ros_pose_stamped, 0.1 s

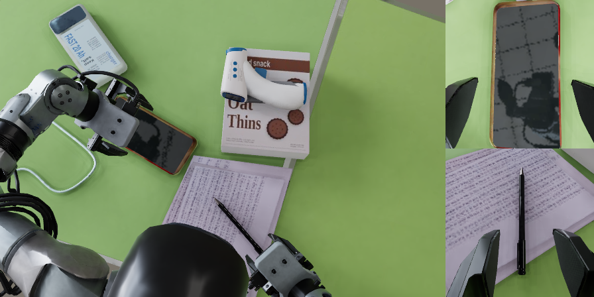R 126 -71 63, 35 66 -66, 88 -47 1, 43. L 235 199 45, 3 -58 -81, -97 18 -16, 81. Camera 118 -6 966, 15 6 -99, 36 -93 0
right_pose: {position: {x: 0.1265, y: -0.0708, z: 0.0634}, orientation: {x: -0.780, y: -0.472, z: -0.353, w: 0.210}}
right_gripper: {position: 0.0434}
left_pose: {position: {x: 0.2353, y: 0.1990, z: 0.0455}, orientation: {x: 0.592, y: -0.746, z: 0.249, w: 0.177}}
left_gripper: {position: 0.0810}

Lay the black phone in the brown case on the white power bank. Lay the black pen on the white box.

right_pose: {position: {x: 0.1308, y: -0.0603, z: 0.0552}, orientation: {x: -0.780, y: -0.472, z: -0.354, w: 0.210}}
right_gripper: {position: 0.0358}
left_pose: {position: {x: 0.2346, y: 0.1898, z: 0.0321}, orientation: {x: 0.598, y: -0.741, z: 0.251, w: 0.175}}
left_gripper: {position: 0.0818}
